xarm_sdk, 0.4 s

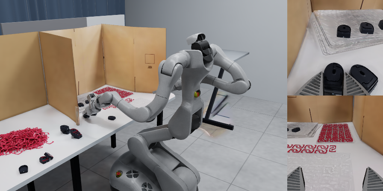R 125 -225 133, 90 1 -43, 0 -100 -3, 119. L 428 262 27, 79 -23 -57, -28 -96 0, 36. Base. Camera -961 1443 818, 56 -76 -34, -81 -59 0
right.set_servo_cartesian([124.5, -225.4, 133.2, -176.5, -64.4, -3.0])
right.set_gripper_position(841)
left.set_servo_cartesian([427.9, 261.9, 27.4, 179.8, -55.2, -15.9])
left.set_gripper_position(253)
base.move(0.0, 0.0, 0.0)

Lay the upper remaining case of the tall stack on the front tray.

right.set_servo_cartesian([124.6, -225.5, 133.4, -176.6, -64.4, -3.0])
left.set_servo_cartesian([425.0, 259.9, 47.6, 179.8, -54.8, -16.0])
left.set_gripper_position(225)
base.move(-0.2, 0.0, 0.0)
